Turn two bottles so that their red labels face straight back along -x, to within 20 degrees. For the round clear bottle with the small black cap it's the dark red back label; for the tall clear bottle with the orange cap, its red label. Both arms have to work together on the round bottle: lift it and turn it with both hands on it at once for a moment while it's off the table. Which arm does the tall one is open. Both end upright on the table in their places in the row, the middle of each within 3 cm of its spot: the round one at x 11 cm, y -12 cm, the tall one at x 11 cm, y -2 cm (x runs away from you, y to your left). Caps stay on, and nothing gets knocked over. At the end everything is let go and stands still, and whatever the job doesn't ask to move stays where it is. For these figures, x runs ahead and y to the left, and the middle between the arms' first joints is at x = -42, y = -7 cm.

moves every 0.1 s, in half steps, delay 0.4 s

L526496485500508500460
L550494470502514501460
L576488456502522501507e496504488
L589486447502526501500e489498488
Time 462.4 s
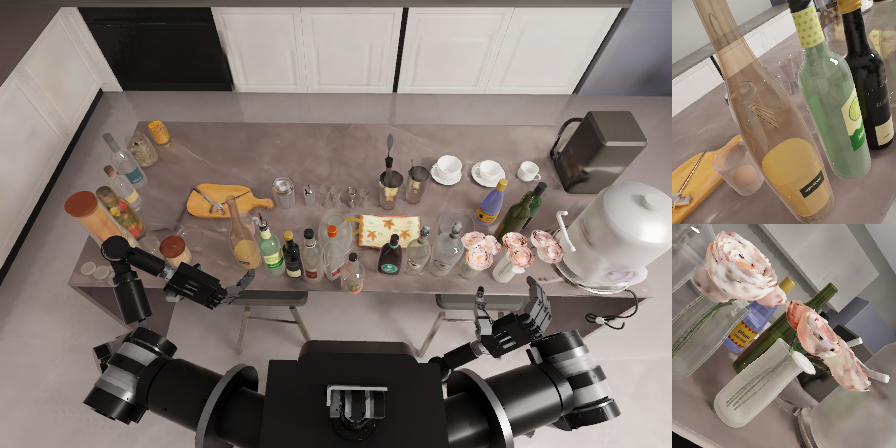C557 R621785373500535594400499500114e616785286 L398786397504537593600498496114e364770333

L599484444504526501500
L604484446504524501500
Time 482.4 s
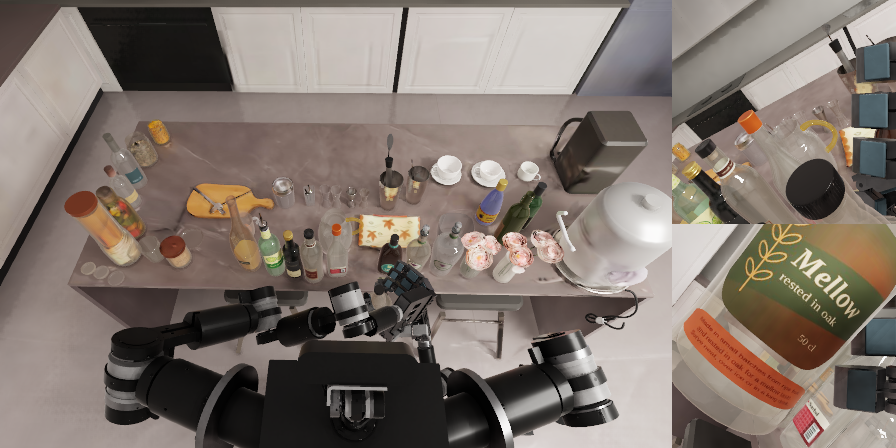C557 R529791364404526503495492400044e621785291 L526761367433518572573504568069e455747334

L507500473500508500500
R500500500500494500500 L513502466500524500500
R500500500500490500500 L516502465500538500500e473508529
R501500503501482498500 L508504469498548499500e455514546
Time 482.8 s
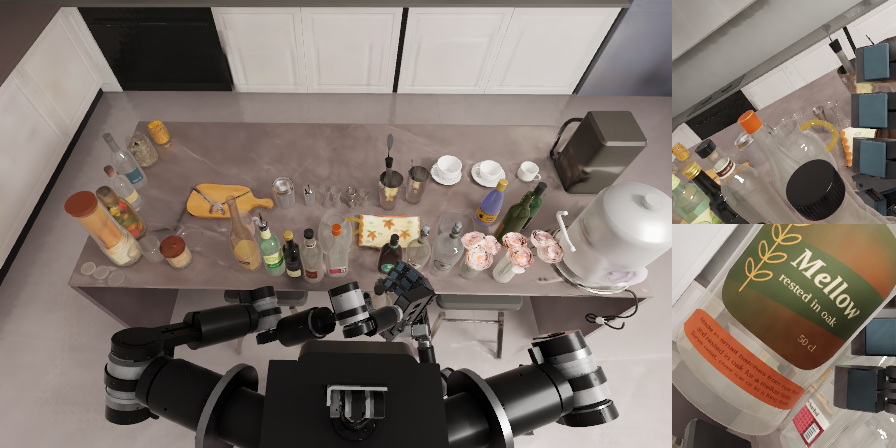C557 R529791364404526503495492400044e621785291 L526761367433518572574504568069e455747333

R503500505500476500500 L500502475500556500500
R503502505500474500500e528494522 L492504479499558502500
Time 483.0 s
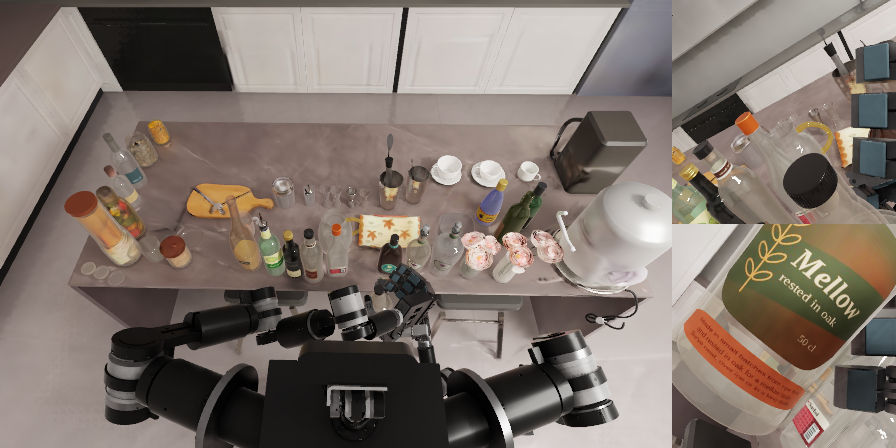C557 R529791364404526502496492400044e621785291 L527761364437518576577504564069e454748334

R503502505501472498500e524494523 L487504483499558502500
R501502504501470496500 L483504488498558499500
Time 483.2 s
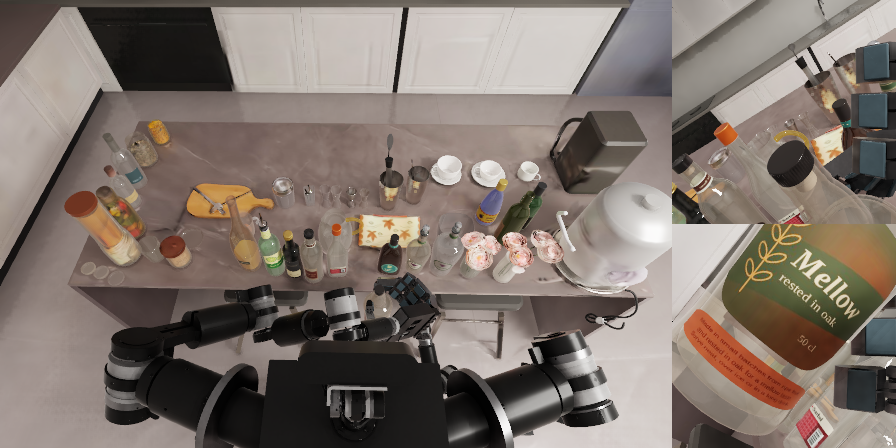C557 R529791364403526497501492400044e623785293 L529761360450518585586504550069e451749337

R500502506501470498500 L479504493498558499500
R502502507501470498500 L478504497497556501500
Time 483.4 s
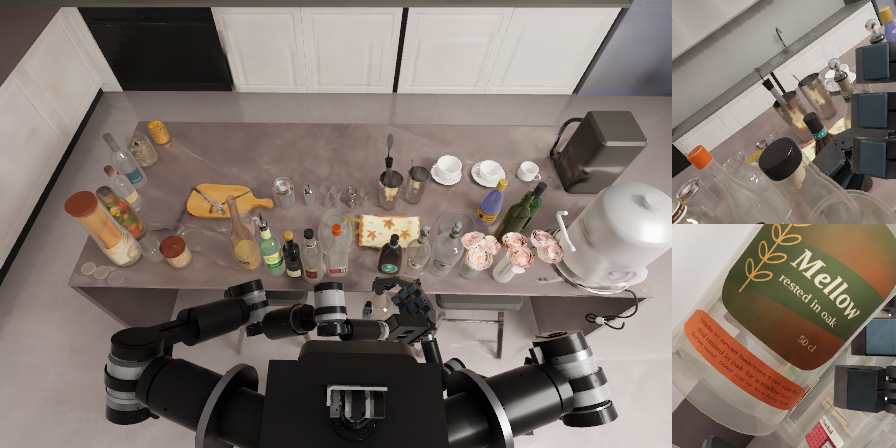C557 R529791364404525488511492401044e626784296 L529761357469517594595504530069e445751342

R500502506501470498500 L477504499497556501500
R500500506502470501500e499494535 L477504505497558501500
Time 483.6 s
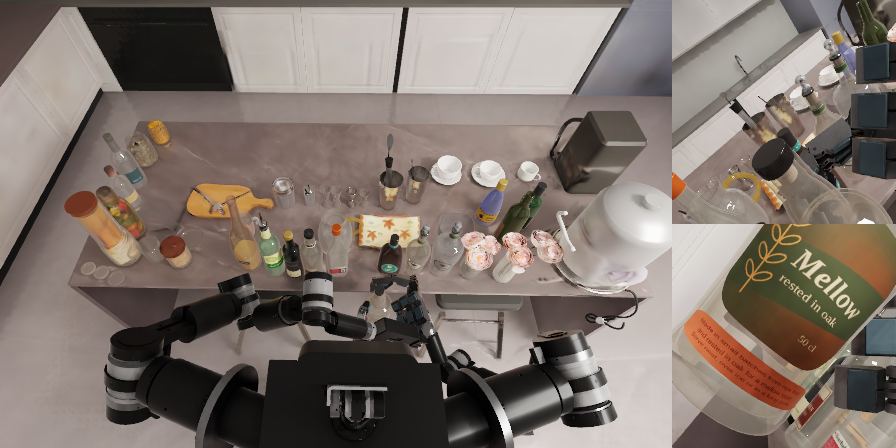C557 R529791364406526477522492403044e629783299 L528762355491517598600505508069e438753347

R500500506503470499500e491494533 L477504507497558501500
R498502506501472498500 L476502509497556501500e474486521
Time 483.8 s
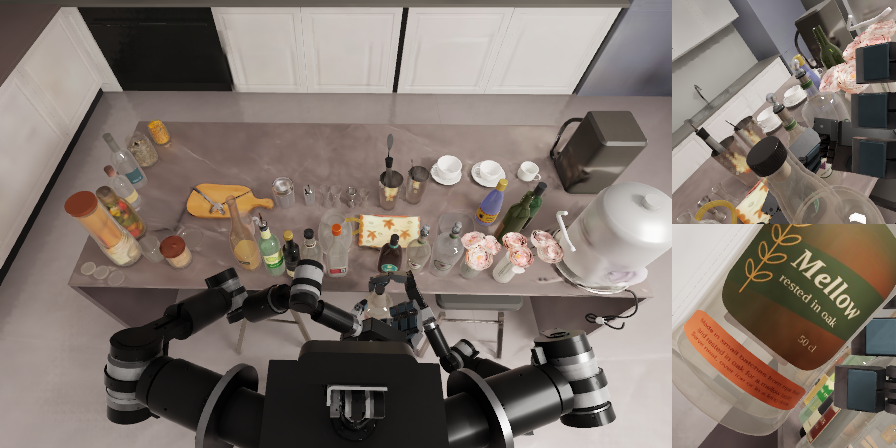C557 R529791365409526466533492406044e631782304 L526762355513517598599505486069e430753352

R500500506501474498500 L478502510497556501500e490482518
R499500504503478499500 L481502513497552501500
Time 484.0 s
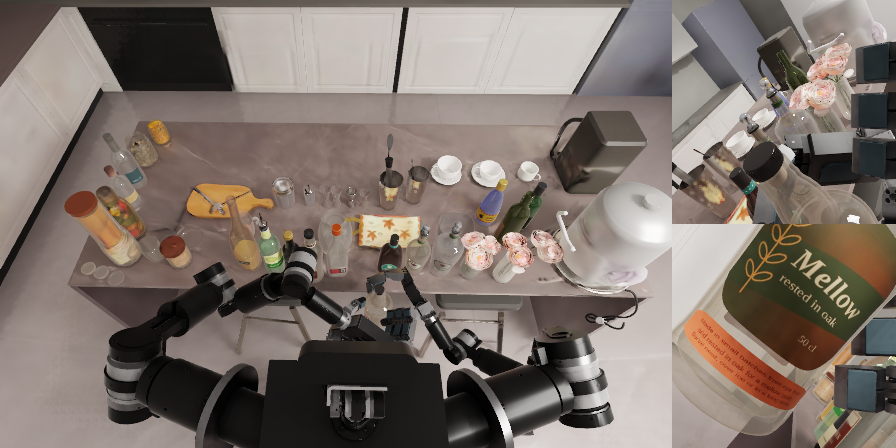C557 R529791365414526456543492410044e633781309 L524762355534516592593504465069e423752356

R499500504502482501500e476498522 L485500514497550501500
R497500503500486500500e476502509 L487500513499540502500
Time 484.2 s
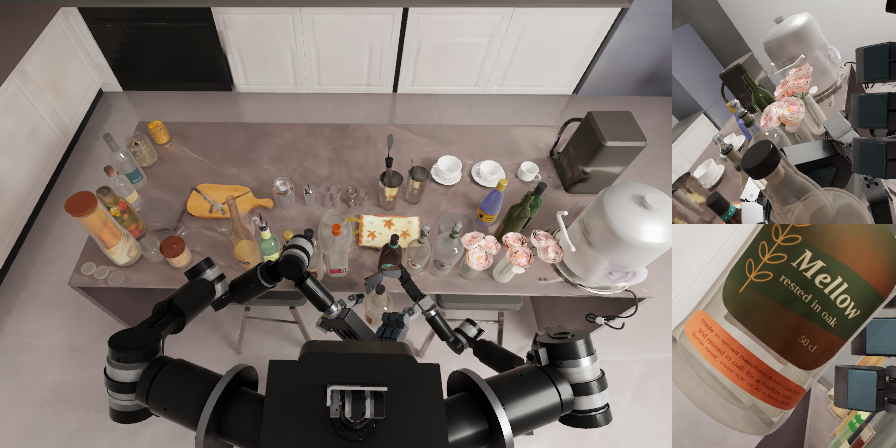C557 R530791366419526447553492416044e632780313 L522762356554516583583504445069e419751360

R497500503500490500500 L491500509499530502500
L496500505500516500500
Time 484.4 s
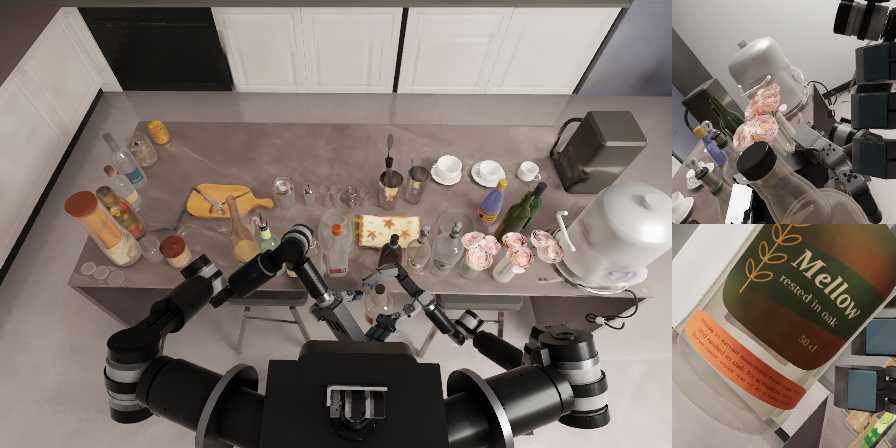C557 R530791366425526440561492421044e631779317 L520762357570517570570504429069e418748362

hold
hold
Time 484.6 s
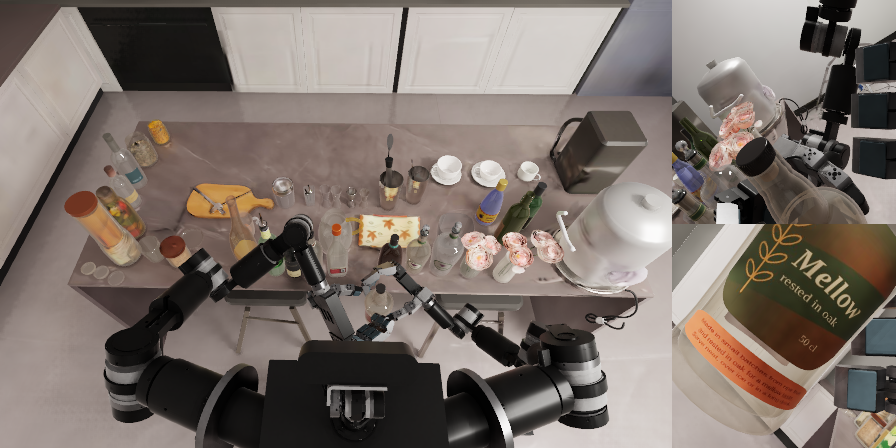C557 R530791367429526435566492425044e629779320 L518762359581517557557504418069e419744364

hold
hold
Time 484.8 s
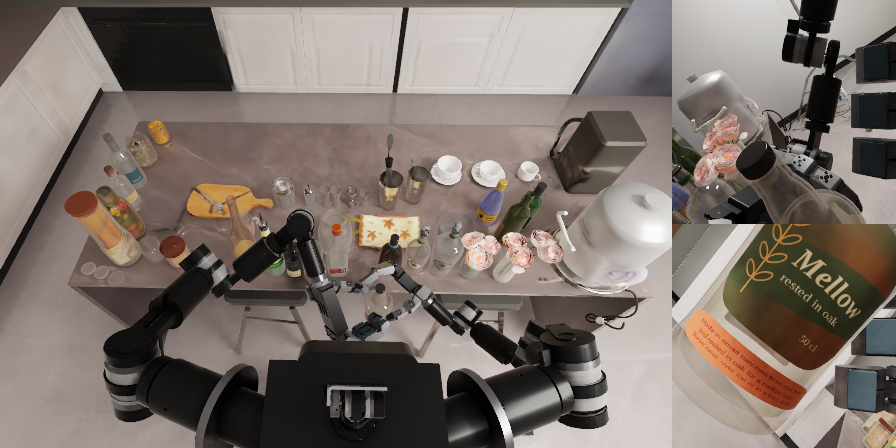C557 R530791367431526433568492427044e627779320 L517762360586517549549504413069e421742365

hold
L515500507
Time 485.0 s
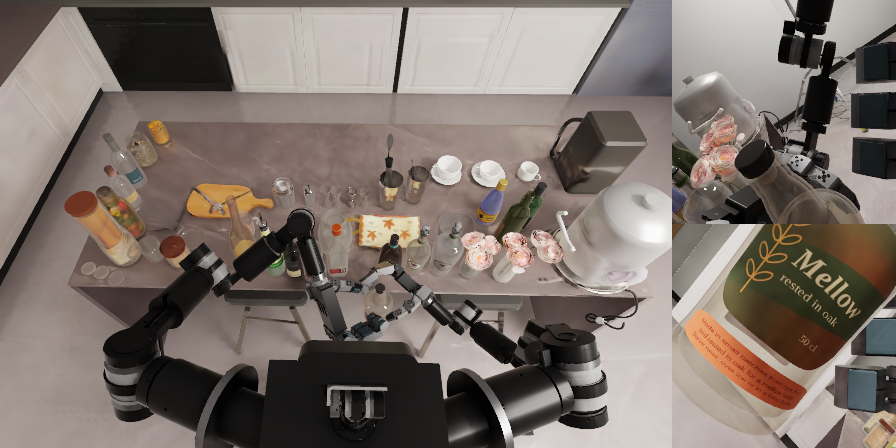C557 R529791367431526433568492427044e627779321 L517762360586517548548504412069e421741365

L528502516
L539504523
L544504527
L537502521
L528500516
